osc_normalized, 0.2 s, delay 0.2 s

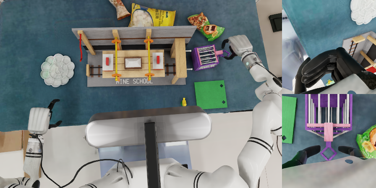R 517 -437 74, -3 35 -94, 100 9 0, 39, tips 0 97 123, -13 132 148, -18 70 92, -34 75 80, -51 77 69. L 299 355 141, 30 -50 -81, 91 -10 39, 89, tips 2 77 137, 15 155 145, 20 69 88, 37 74 78, 53 78 69. Camera 193 3 1127, 15 -1 -99, -10 -100 0

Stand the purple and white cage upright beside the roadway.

[0.003, 0.024, -0.065, 0.001, 0.001, 0.000, 0.25, 0.000, 0.000, 0.000, 0.000, 0.000, 0.000, 0.000, 0.000, 0.000, 0.000, 0.000, 0.000, 0.000, 0.000, 0.000, 0.000, 0.000, 0.000, 0.000, 0.000, 0.000, -0.81, 0.000, 0.000, 0.000, 0.000, 0.000, 0.000, 0.000, 0.000, 0.000, 0.000, 0.000, 0.000, 0.000, 0.000, 0.000]
